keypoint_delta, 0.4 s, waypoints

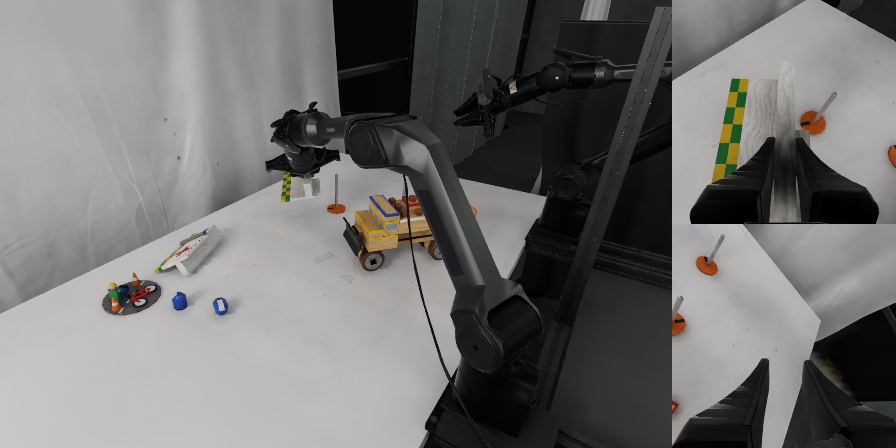R 310 243 1024, -70 51 50, 8 -64 76, 26. L -70 345 917, 5 65 76, 99 -14 6, 16. Camera 497, 0 47 88, 100 0 0

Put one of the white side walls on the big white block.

R468501497488476512472464484 L589420487535473505567471515
